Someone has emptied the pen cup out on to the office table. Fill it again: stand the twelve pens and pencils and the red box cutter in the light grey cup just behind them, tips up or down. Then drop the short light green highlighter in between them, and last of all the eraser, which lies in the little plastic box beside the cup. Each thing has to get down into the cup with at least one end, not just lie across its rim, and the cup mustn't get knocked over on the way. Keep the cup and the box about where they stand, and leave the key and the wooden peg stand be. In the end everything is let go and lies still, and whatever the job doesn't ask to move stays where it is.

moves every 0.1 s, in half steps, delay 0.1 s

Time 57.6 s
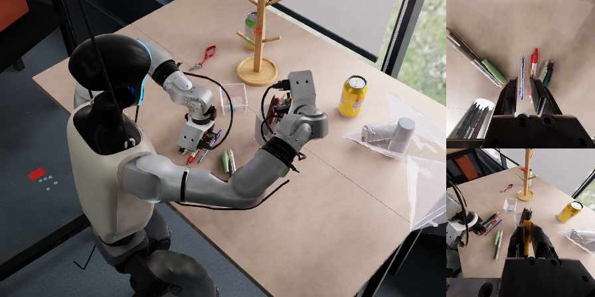C550 R540707452484549586598500518010e515694385 L489754460499600500410499543020e453699485

L502496494
L502496497
L502498497
hold
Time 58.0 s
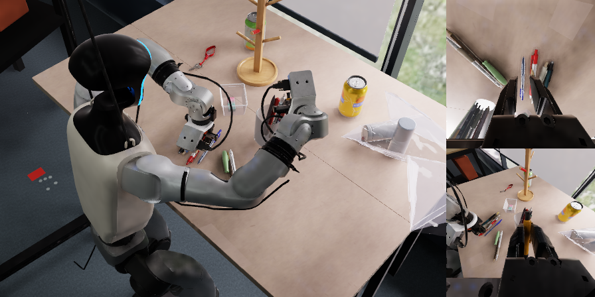C550 R540707452484549586598500518010e515694385 L489754459499600500410499544020e453699485

hold
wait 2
R494494524515504504491 L503518502
R491490548527508508491 L504538505
R485488559533508510491 L504546505
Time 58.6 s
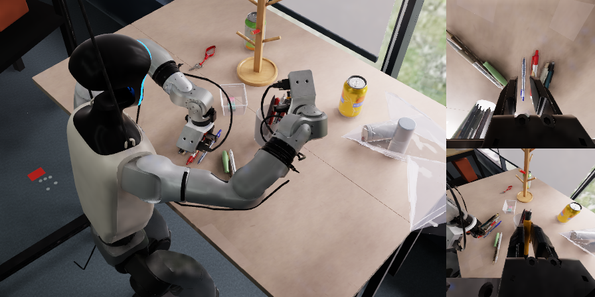C550 R540707454485546588599501516010e515695385 L489755458499600500411499545020e454700484

R487486556533508510491 L502544507
R491486548533508510491 L502536504
R491486548533508510491 L501532506
R491484548532508507491 L499524504
